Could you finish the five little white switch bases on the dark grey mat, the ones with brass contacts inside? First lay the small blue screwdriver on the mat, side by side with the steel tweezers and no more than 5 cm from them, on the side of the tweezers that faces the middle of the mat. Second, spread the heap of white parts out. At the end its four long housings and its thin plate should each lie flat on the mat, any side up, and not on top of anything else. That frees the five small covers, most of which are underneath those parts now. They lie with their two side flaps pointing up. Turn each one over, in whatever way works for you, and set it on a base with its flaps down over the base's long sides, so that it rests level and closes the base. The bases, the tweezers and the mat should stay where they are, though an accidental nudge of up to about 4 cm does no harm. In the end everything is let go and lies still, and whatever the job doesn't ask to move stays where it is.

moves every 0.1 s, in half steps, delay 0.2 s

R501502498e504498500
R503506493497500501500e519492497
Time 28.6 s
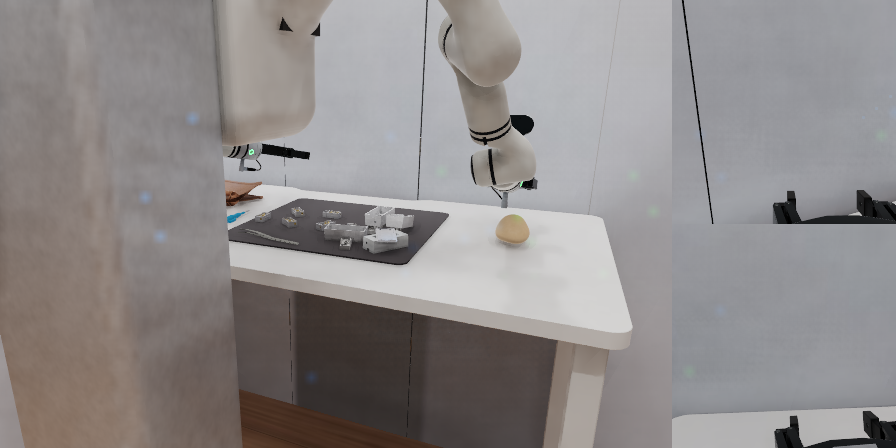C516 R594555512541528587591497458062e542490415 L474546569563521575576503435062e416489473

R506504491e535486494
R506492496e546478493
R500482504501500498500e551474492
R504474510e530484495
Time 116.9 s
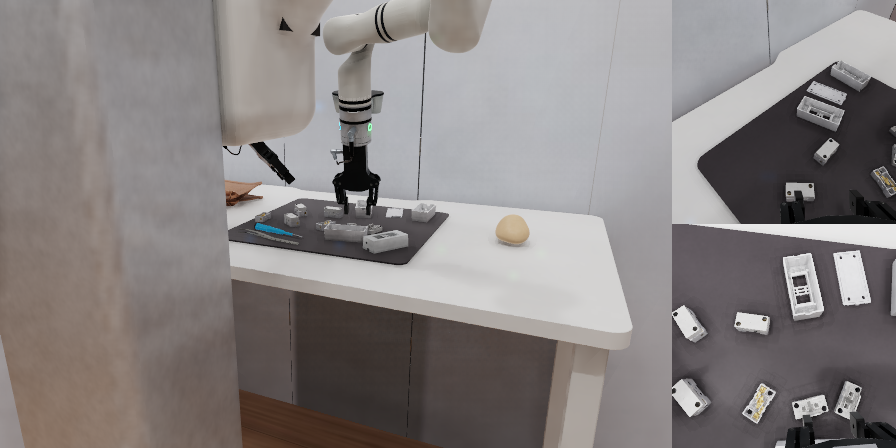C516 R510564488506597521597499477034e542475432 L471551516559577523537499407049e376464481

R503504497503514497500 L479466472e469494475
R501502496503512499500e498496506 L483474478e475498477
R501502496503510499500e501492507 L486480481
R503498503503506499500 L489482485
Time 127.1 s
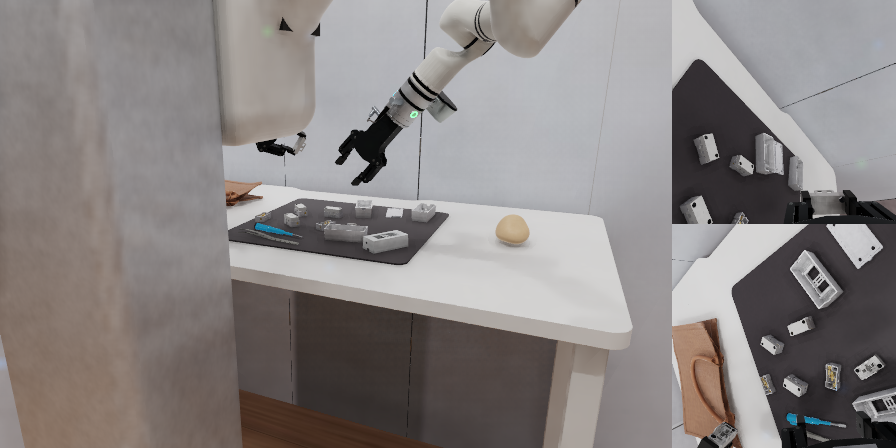C516 R504546488443576530558563449050e561478410 L479532502579546541554416490036e365477455

R502536494516486470500 L485530511484476517500e534524518
R502532494517486468500 L487530510481472514500
R501528496517486468500 L487530510483472517500
R500526496516486470500 L490530509482474519500
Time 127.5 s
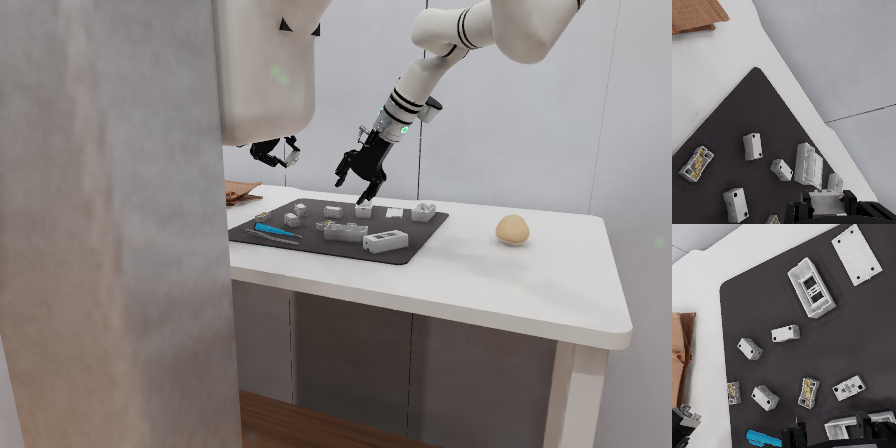C516 R505555486459584535576553463050e560480407 L474540505562562548565425511036e371479462

R499524497516488470500 L490528509483474517500
R497522497517486468500 L488526513483474517500e564534513
R497516497517486468500 L487530510483474517500e568532508
R497512497516488470500 L490532509483472517500
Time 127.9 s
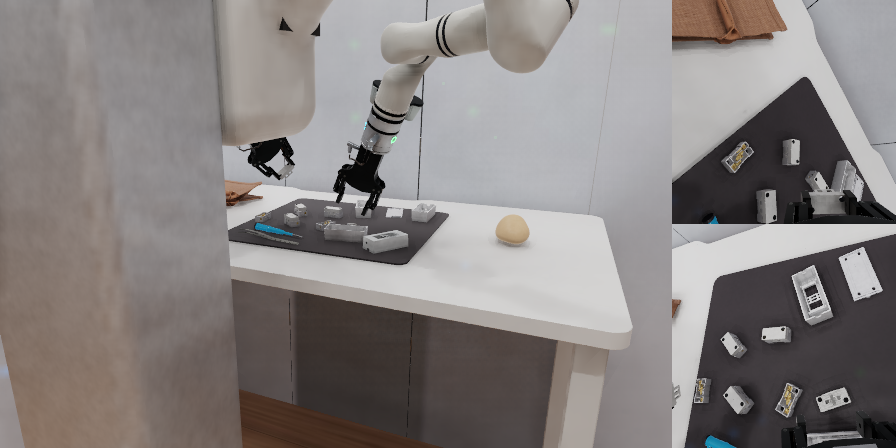C516 R506561486478587544592534478050e557484406 L470548507540577549571440537036e384485467

R497510497516488470500 L488532508482472519500
R497510497516486470500 L489528511483474517500
R496510499516486470500 L490526509484474517500
R498510499516488470500 L488524508484472519500
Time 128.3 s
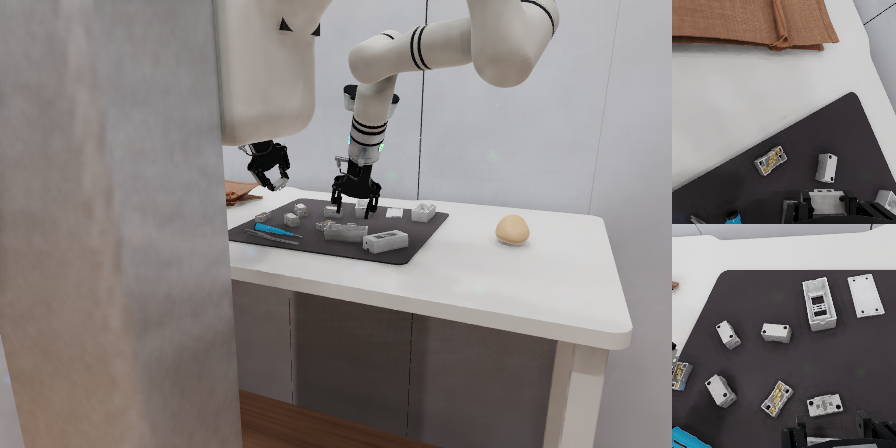C516 R507563485492585552598515489050e552488405 L467554509522586545568453556036e397489470

R498506499509494484500 L491524507482474519500
L493522508483474517500
L496512505489484511500
L497510503489484511500
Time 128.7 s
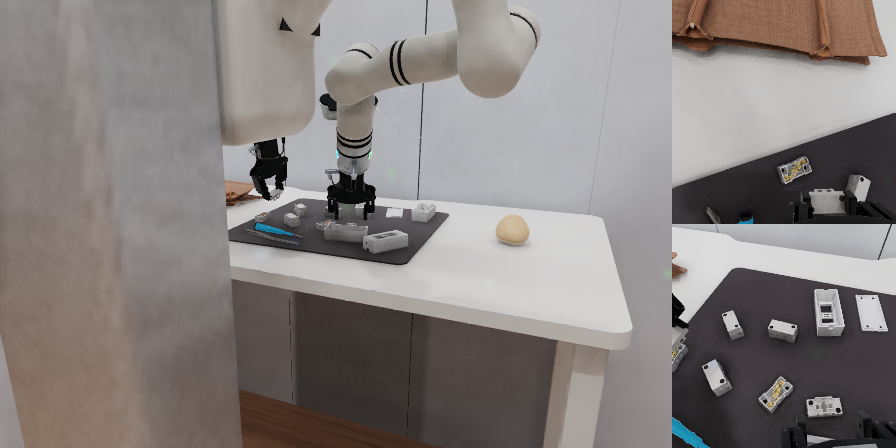C516 R506565485501581559600501497050e547492403 L463561511499594535559472576036e412488473

L491514505488478514500
L499508504492484510500
L500506500488484513500e549470522
Re506492513 L496508500484476517500e570456524
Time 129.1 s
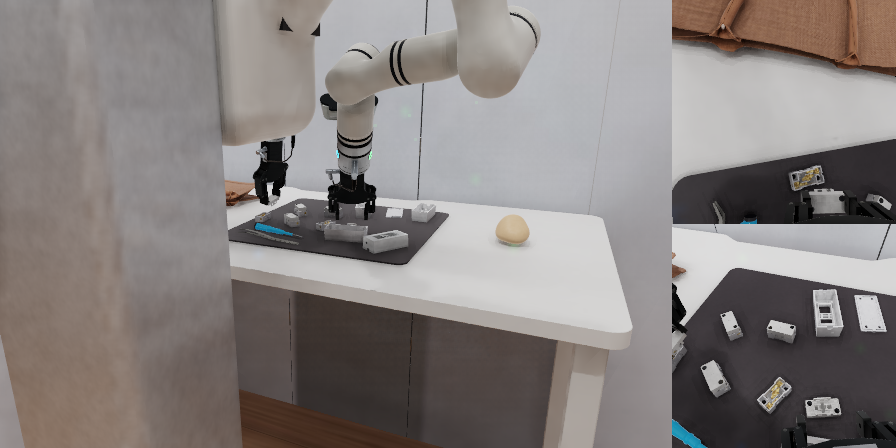C516 R506565485502581559600500497050e547492403 L462563511489595528552482583036e421486476

Re506492513 L503504508484474517500
R504498501 L504506501485474516500
L506506500492486510500
L506506500
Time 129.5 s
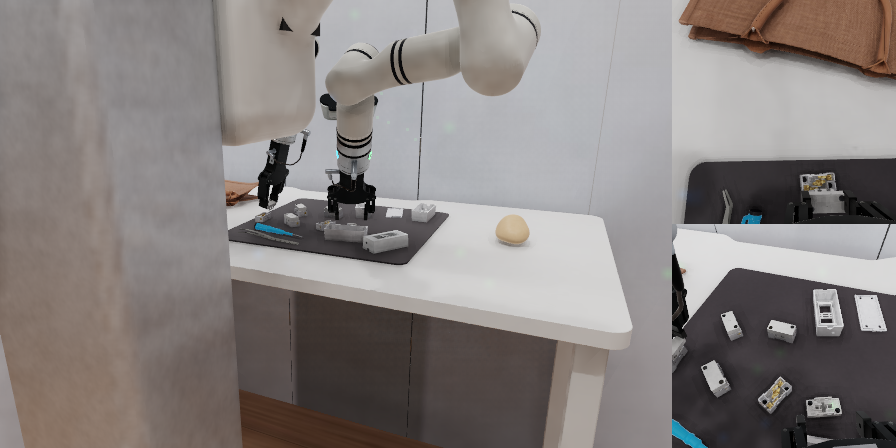C516 R506565485502581559600500497050e548491404 L461565511474596514539497592036e434478478

L504504500
hold
hold
hold
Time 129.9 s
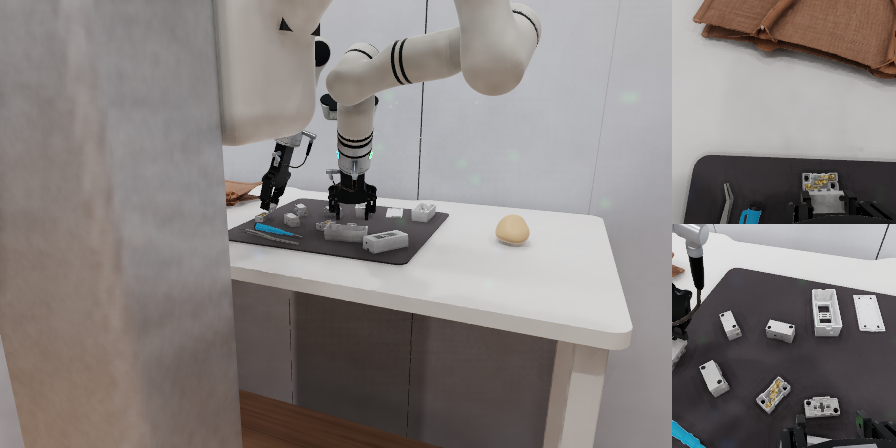C516 R507565485502581559600500497050e548491404 L461566511471595511535501594036e441475477

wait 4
R500514515 L493504501501500498500
R501526530 L488510504500502496500
R498526532 L481512505
R493520523 L483510506
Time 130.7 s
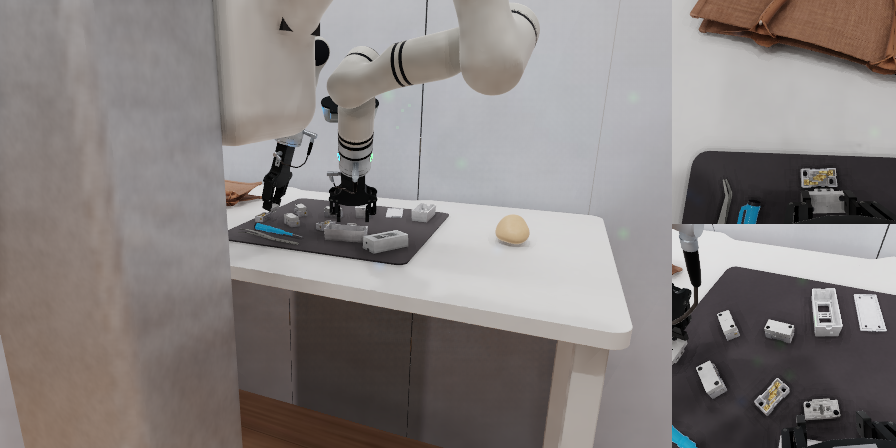C516 R507567487502581559600500496050e548491405 L462567511473596511536500593036e440475478

R494518519 L488506504
R495518517e490494524 L488504504
R496510511500500500478e496492522 L488502504
R497500507501500498478 L490502504e491494512
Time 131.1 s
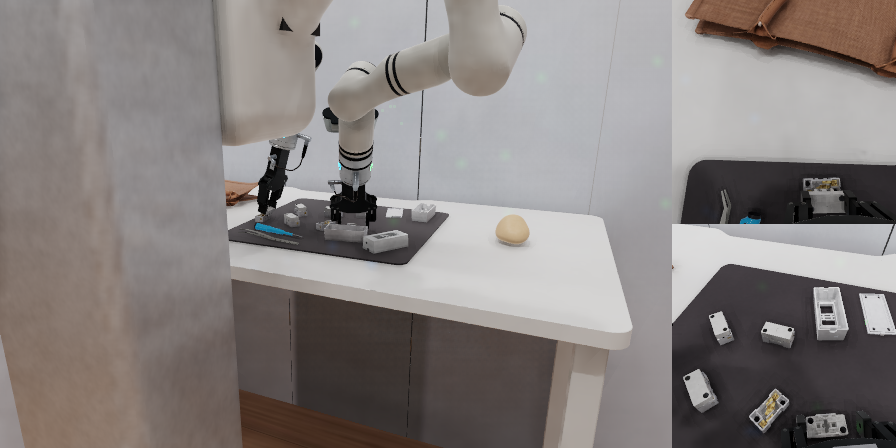C516 R507572491502581559600500496050e545491408 L460569512473596510536500593036e437477478

R497500501501500498487 L488502504e491492512
R498500499500500500494 L490498509
R497500501500500500494 L491500505
R497500501500500500494 L492502503
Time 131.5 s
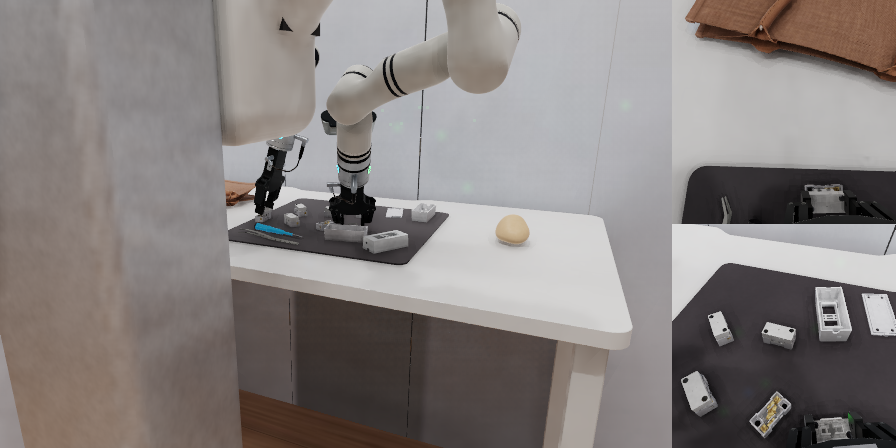C516 R507572492503581559600499496035e545490411 L458569512473596510536500593036e436476480

R500478500500500500504e516484515 L492502503
R500454500e524476520 L492502503
R505448504507500514500 L491502501500500500509
R508456501514504529500 L493502501
